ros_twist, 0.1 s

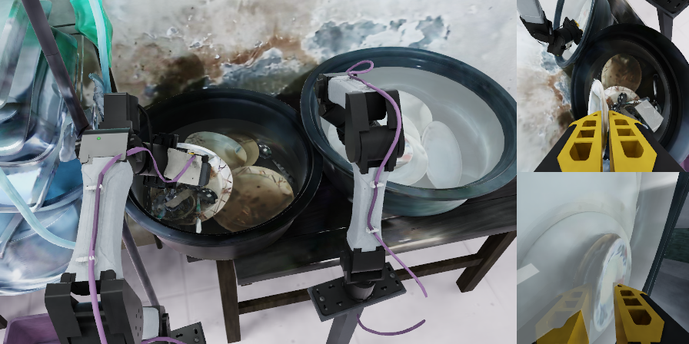R 318 -419 127, -17 -72 -67, -17 -65 74, 22. L 234 68 294, 28 -69 -67, -63 39 -67, 4. Camera -362 129 945, 62 -21 -76, -32 -95 0

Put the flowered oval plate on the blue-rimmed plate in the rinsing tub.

right_twist: {linear: {x: 0.021, y: 0.064, z: 0.151}, angular: {x: 0.21, y: -0.27, z: 0.02}}
right_gripper: {position: 0.023}
left_twist: {linear: {x: 0.084, y: -0.152, z: -0.038}, angular: {x: -0.40, y: -0.29, z: -0.39}}
left_gripper: {position: 0.000}
